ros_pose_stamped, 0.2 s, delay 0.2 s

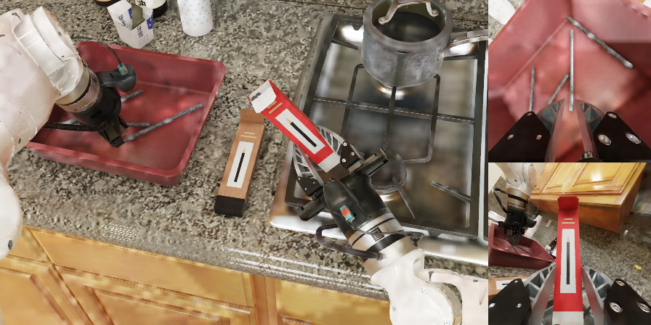R 556 -31 143, 82 53 20, 36 -76 53, 37. L 658 295 48, 33 -14 -93, -82 -53 -21, 17. Camera -13 -19 839, 60 9 -79, 6 -100 -7
right_pose: {position: {x: 0.5559, y: -0.0311, z: 0.1426}, orientation: {x: 0.530, y: 0.343, z: 0.776, w: 0.002}}
right_gripper: {position: 0.0372}
left_pose: {position: {x: 0.6583, y: 0.2945, z: 0.0484}, orientation: {x: -0.857, y: 0.483, z: -0.180, w: 0.021}}
left_gripper: {position: 0.0166}

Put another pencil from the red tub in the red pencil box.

right_pose: {position: {x: 0.5559, y: -0.0310, z: 0.1425}, orientation: {x: 0.531, y: 0.343, z: 0.775, w: 0.002}}
right_gripper: {position: 0.0238}
left_pose: {position: {x: 0.6672, y: 0.2891, z: 0.0229}, orientation: {x: -0.858, y: 0.480, z: -0.180, w: 0.020}}
left_gripper: {position: 0.0174}
